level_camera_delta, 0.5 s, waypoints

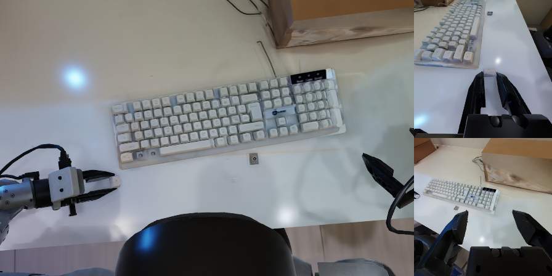R 274 520 85, -41 59 70, 89 6 46, 80. L -184 679 42, 85 49 19, 22 -1 -97, 21. Camera 689, 0 98 19, 100 0 0

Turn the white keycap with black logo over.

R473517507489467479451 L498497500500500500512
